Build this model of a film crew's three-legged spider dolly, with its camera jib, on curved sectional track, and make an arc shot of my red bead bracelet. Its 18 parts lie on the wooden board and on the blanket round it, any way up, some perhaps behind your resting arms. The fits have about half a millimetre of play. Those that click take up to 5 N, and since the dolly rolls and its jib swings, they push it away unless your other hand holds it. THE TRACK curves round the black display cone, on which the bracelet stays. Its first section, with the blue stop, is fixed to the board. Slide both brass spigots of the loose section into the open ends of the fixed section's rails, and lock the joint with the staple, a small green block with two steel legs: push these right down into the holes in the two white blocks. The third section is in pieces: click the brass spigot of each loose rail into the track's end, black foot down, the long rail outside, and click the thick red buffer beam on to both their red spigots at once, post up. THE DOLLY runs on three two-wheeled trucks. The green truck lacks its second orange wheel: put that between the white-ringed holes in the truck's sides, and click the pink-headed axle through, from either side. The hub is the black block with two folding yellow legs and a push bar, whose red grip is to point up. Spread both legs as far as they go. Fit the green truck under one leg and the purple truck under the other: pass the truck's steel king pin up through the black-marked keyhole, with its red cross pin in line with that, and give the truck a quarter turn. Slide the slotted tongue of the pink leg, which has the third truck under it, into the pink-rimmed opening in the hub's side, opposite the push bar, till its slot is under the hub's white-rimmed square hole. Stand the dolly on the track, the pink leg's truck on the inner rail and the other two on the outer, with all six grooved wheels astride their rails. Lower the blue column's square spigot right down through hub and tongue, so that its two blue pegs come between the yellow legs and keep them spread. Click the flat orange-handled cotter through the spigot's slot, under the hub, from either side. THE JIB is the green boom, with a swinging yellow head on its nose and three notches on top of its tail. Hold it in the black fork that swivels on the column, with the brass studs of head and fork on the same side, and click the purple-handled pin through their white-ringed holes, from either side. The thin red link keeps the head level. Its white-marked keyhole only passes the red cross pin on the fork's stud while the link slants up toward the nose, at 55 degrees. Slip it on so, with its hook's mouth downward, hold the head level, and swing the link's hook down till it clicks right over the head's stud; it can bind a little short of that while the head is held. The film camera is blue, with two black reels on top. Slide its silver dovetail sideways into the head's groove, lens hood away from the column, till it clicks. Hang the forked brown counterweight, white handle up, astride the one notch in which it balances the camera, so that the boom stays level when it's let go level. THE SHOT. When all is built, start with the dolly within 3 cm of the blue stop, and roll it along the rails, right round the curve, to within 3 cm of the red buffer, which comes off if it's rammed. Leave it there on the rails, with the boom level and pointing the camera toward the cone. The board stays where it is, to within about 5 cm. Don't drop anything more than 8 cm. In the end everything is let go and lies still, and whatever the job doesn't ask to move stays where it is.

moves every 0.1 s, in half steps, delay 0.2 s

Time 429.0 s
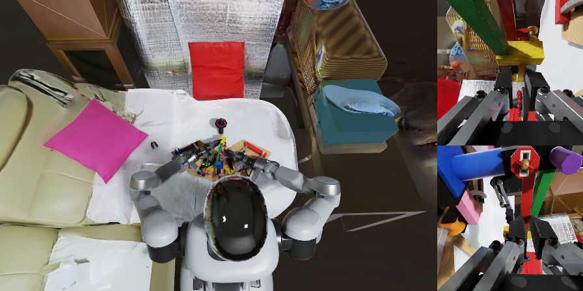C562 R510806402412505548504402517010e619740315 L508809422584502555500600496016e416744325

hold
hold
R500504500494500501491
R500506500490500502491
R500506498488500502491
R500506498488500502491
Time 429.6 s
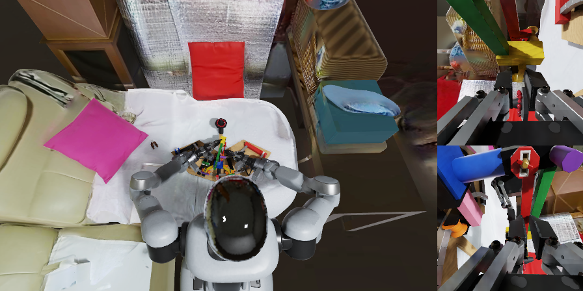C562 R510807402412506547505402521010e619740316 L508809422584502555500600496016e416744325

R500506498488500502491
R498506498487500504491
R498508498487500504491
R498508498488500502491
R498506498492498501491
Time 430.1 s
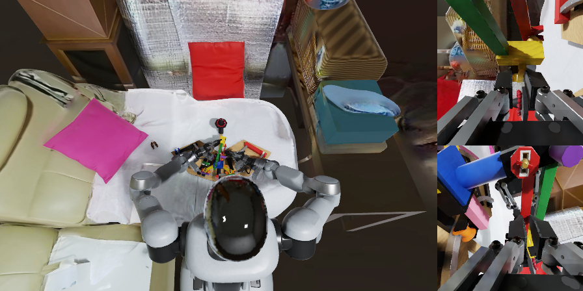C562 R510808402412509546508406533010e619740316 L508810422583503555499600496016e416744325

R501504496
R501504496
R500504498
R500504498
R500504498
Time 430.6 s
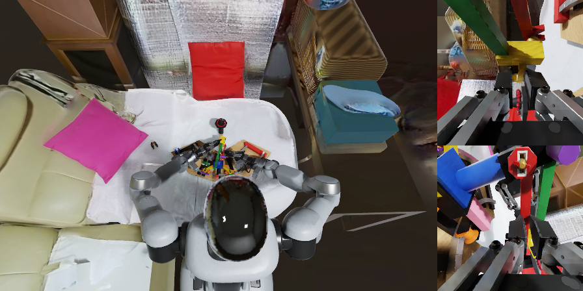C562 R510808402411510545508407536010e619740316 L508810422583503555499600496016e416745325

R500504498
R500504498
R500504498
R500504498
R500504498 L500504500
R500504498 L498508502
L497508504500500500514
L497506504500500502512
L498506502500500502510
L493508503
L493508503
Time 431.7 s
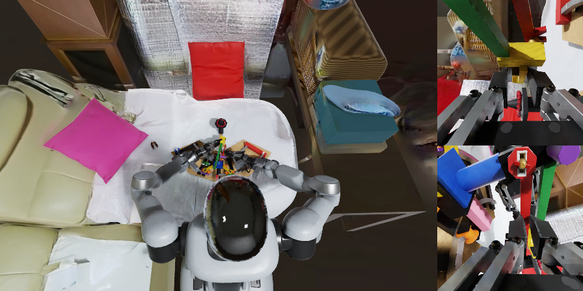C562 R510808402411510545508407536010e619740316 L508810422584501554501600496026e417745325

L493508503
L493508503
L479506495
L468504487
L467506489
L477502490
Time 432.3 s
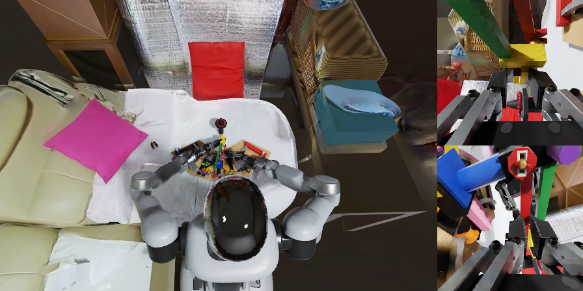C562 R510808402411510545508407536010e619740316 L506809421584501554501600496027e415744324

L481500489
L477502492
L480502497
L484500498
L484500498
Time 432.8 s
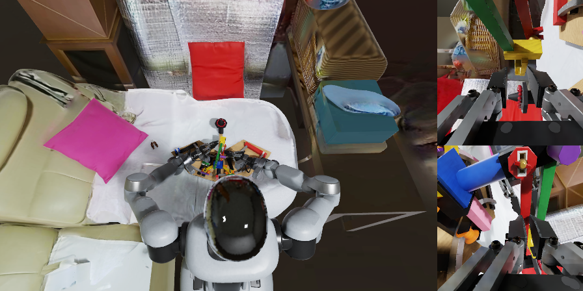C562 R510808402412510545508407536010e619740316 L502808418584501554501600496027e410743322

L482502497
L484502498
L488504500
L491506503
L493506505
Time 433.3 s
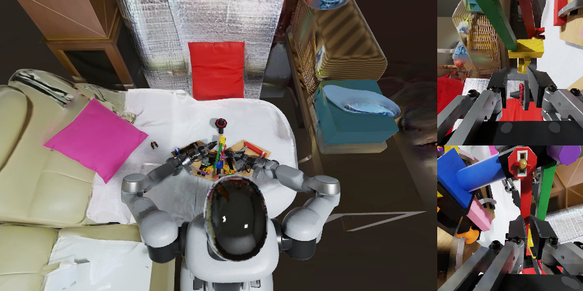C562 R510809402412510545508407536010e619740316 L500807417584501554501600496027e408742321

L493506505
L491506505
L491508503
L493508503
L493508503
L491508503
L491508503
L493508503
L493508503
L491508503
L491508505
L493508503
L493508503
L493508503
L491508503
L493508503
L493506503
L493506503
L493506503
L493506503
L493506503
L493504503
L496502501
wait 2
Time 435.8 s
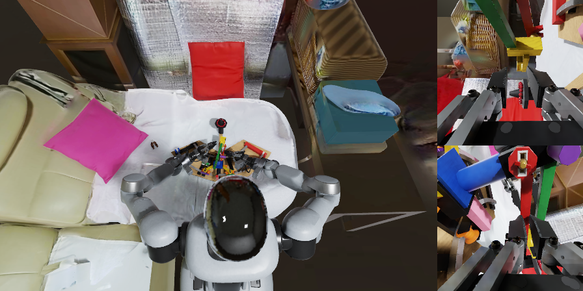C562 R510809402412510546508407536010e619740316 L499808417584502555500600496027e408741321

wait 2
R500498500
R500496500
R500496500500500500514
R500498500500500500512
R500498500500500500509
R499492504
R499490504
